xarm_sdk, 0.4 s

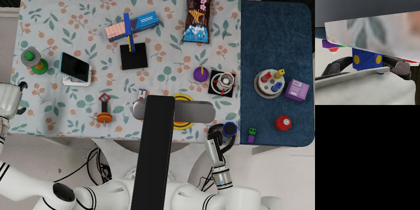R 267 -269 28, 72 -68 -16, 69 73 -1, 51, tips -3 67 131, -2 138 138, -12 91 82, -30 90 78, -49 95 76. L 324 443 185, 23 -29 -93, 96 -6 26, 64, tips 16 56 135, 17 137 143, 22 87 83, 39 88 76, 57 95 71. Camera 70 -19 1449, 20 1 -98, 5 -100 0
right.set_servo_cartesian([267.2, -269.0, 28.3, -175.6, 80.9, 141.0])
right.set_gripper_position(413)
right.move_thumb(-3.2, 67.0, 131.0)
right.move_index(-2.3, 137.8, 138.0)
right.move_middle(-11.7, 90.8, 82.0)
right.move_ring(-29.8, 90.2, 78.1)
right.move_little(-49.0, 95.4, 76.0)
left.set_servo_cartesian([324.0, 442.5, 184.7, 164.3, 15.2, 82.0])
left.set_gripper_position(519)
left.move_thumb(15.5, 55.8, 135.1)
left.move_index(17.3, 137.2, 142.5)
left.move_middle(21.6, 87.0, 83.3)
left.move_ring(38.6, 88.2, 76.2)
left.move_little(56.6, 94.5, 71.1)

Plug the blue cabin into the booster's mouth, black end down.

right.set_servo_cartesian([260.3, -282.5, 61.5, -189.8, 74.8, 126.2])
right.set_gripper_position(19)
right.move_thumb(-3.2, 66.9, 131.0)
right.move_index(-2.3, 137.7, 138.0)
left.set_servo_cartesian([324.1, 442.4, 184.9, 164.4, 15.2, 82.1])
left.set_gripper_position(549)
left.move_thumb(15.6, 56.2, 135.1)
left.move_index(17.3, 137.0, 142.5)
left.move_middle(21.5, 87.0, 83.2)
